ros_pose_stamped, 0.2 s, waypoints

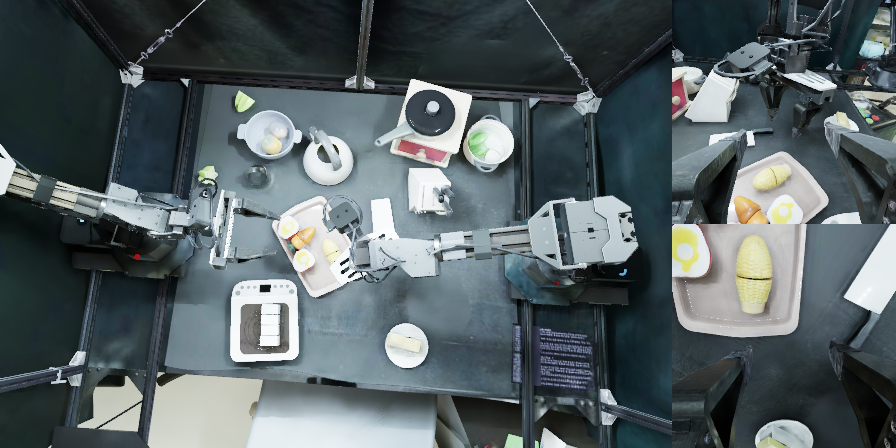R -35 -24 105, 10 11 -99, 61 -79 -3, 58. L -14 152 225, -2 -100 -7, -99 1 15, 62. Camera -159 23 1057, 20 1 -98, 7 -100 0
right_pose: {position: {x: -0.0354, y: -0.0235, z: 0.1052}, orientation: {x: -0.945, y: -0.320, z: -0.067, w: 0.036}}
right_gripper: {position: 0.0579}
left_pose: {position: {x: -0.0143, y: 0.1517, z: 0.2254}, orientation: {x: 0.548, y: -0.485, z: 0.439, w: 0.521}}
left_gripper: {position: 0.0620}

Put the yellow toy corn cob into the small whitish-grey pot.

right_pose: {position: {x: -0.0159, y: 0.0209, z: 0.1020}, orientation: {x: -0.964, y: -0.264, z: -0.009, w: 0.006}}
right_gripper: {position: 0.0575}
left_pose: {position: {x: -0.0155, y: 0.1826, z: 0.2298}, orientation: {x: 0.550, y: -0.492, z: 0.423, w: 0.526}}
